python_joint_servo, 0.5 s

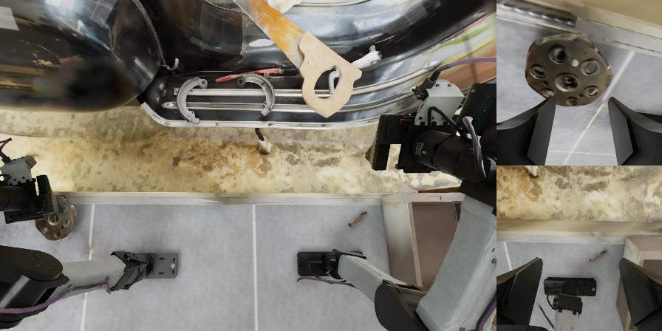R joints -11 85 110 -88 -6 -10, 270 -318 320, 48 2 -88, 1 -100 -1, 87. L joints 55 100 74 -62 3 41, 158 525 89, 6 -1 -100, 24 -97 2, 59. Camera 146 -1 824, 19 -4 -98, -1 -100 4
right.servo_j([-0.185, 1.475, 1.923, -1.534, -0.108, -0.173])
right.gripper.move(0.087)
left.servo_j([0.953, 1.752, 1.290, -1.087, 0.053, 0.707])
left.gripper.move(0.059)

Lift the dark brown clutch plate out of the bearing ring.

left.servo_j([0.969, 1.821, 1.337, -1.100, 0.002, 0.730])
left.gripper.move(0.057)
